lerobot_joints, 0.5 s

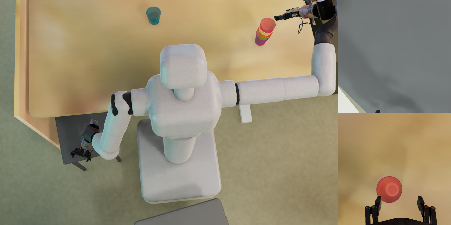R joints 40 91 -37 -76 48 45 62, 433 -513 256, 45 35 -82, 44 -89 -13, 69. L joints 22 20 -11 -48 29 41 -15, -38 550 -288, -28 42 -86, -32 -89 -32, 71. Camera -450 96 1760, 29 -3 -96, -9 -100 0
{"right_j1.pos": 39.7, "right_j2.pos": 90.5, "right_j3.pos": -37.1, "right_j4.pos": -76.5, "right_j5.pos": 48.4, "right_j6.pos": 44.9, "right_j7.pos": 62.2, "right_grip.pos": 98, "left_j1.pos": 22.2, "left_j2.pos": 19.9, "left_j3.pos": -10.7, "left_j4.pos": -48.0, "left_j5.pos": 28.8, "left_j6.pos": 41.1, "left_j7.pos": -15.2, "left_grip.pos": 100}

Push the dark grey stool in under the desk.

{"right_j1.pos": 39.7, "right_j2.pos": 90.5, "right_j3.pos": -37.1, "right_j4.pos": -76.5, "right_j5.pos": 48.4, "right_j6.pos": 44.9, "right_j7.pos": 62.2, "right_grip.pos": 100, "left_j1.pos": 22.1, "left_j2.pos": 19.9, "left_j3.pos": -10.7, "left_j4.pos": -48.2, "left_j5.pos": 28.7, "left_j6.pos": 41.0, "left_j7.pos": -15.2, "left_grip.pos": 100}
